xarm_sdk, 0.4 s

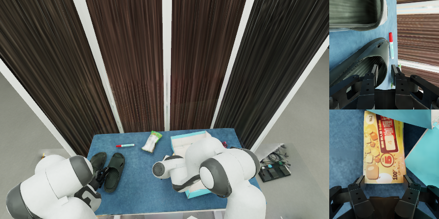R 444 -19 19, 36 -18 -92, -44 -90 0, 64. L 409 398 85, 87 -28 -41, 41 -8 91, 25. Camera -42 -16 1154, 69 3 -73, 3 -100 -2
right.set_servo_cartesian([444.1, -19.4, 18.9, 179.8, -23.7, -26.2])
right.set_gripper_position(644)
left.set_servo_cartesian([409.3, 398.1, 84.9, 114.4, 2.4, 73.1])
left.set_gripper_position(252)

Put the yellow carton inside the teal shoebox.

right.set_servo_cartesian([445.6, -21.3, 18.1, 179.8, -23.8, -26.2])
right.set_gripper_position(244)
left.set_servo_cartesian([386.9, 399.8, 152.4, 113.9, 3.1, 72.9])
left.set_gripper_position(251)
